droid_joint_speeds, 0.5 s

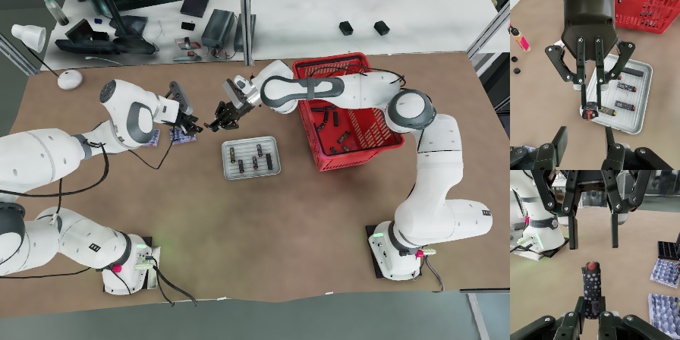R joints -2 68 69 -88 -1 146 -79, 430 156 238, -35 80 -49, 92 40 -1, 19. L joints -29 -20 -7 -150 -43 152 66, 408 212 290, 21 -50 -84, -92 -40 0, 44. Camera -175 15 1166, 41 -1 -91, -5 -100 -1

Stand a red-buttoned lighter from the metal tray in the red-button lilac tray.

[0.00, -0.01, -0.01, 0.00, 0.02, 0.00, -0.01, 1.00, -0.02, 0.00, 0.02, 0.00, 0.01, 0.01, 0.00, 0.50]
